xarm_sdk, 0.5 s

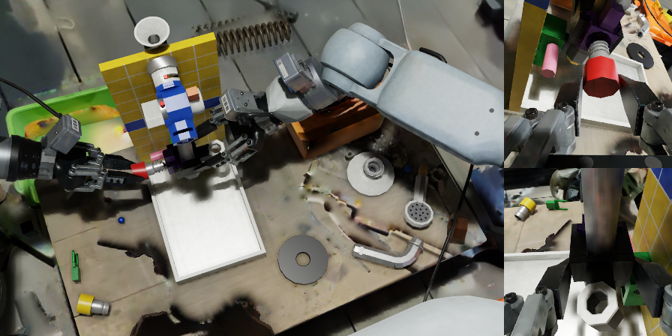R 489 -34 114, 6 86 -50, 100 -7 -1, 50. L 496 64 114, -29 -85 -44, -89 7 45, 30. Camera 100 30 984, 35 -15 -92, -39 -92 0
right.set_servo_cartesian([488.6, -34.2, 113.8, -179.1, -59.8, 85.1])
right.set_gripper_position(418)
left.set_servo_cartesian([495.9, 64.2, 114.2, 134.2, -50.6, -56.1])
left.set_gripper_position(251)

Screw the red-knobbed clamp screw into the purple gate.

right.set_servo_cartesian([488.7, -34.3, 113.9, -179.2, -59.8, 85.1])
right.set_gripper_position(67)
left.set_servo_cartesian([496.4, 61.6, 115.4, 134.3, -50.0, -56.2])
left.set_gripper_position(0)
